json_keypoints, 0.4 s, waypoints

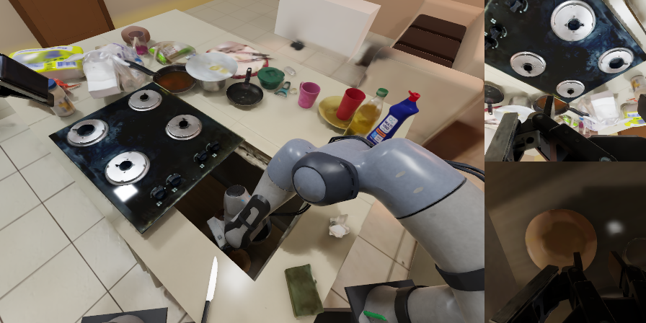R 292 45 85, -32 3 -95, 87 41 -28, 34. L 353 390 848, 51 3 -86, -2 100 2, 88. Camera 57 82 1077, 57 -10 -81, -10 -99 5
{"right": {"points": [330.0, 42.0, 198.9, 268.6, 34.0, 92.6, 315.8, 56.0, 77.5]}, "left": {"points": [291.3, 386.9, 951.0, 351.7, 444.1, 849.1, 353.6, 336.4, 846.7]}}

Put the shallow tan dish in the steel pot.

{"right": {"points": [326.9, 46.6, 181.8, 261.9, 38.3, 77.7, 308.1, 61.2, 61.1]}, "left": {"points": [291.3, 386.9, 951.0, 351.7, 444.2, 849.1, 353.6, 336.4, 846.7]}}
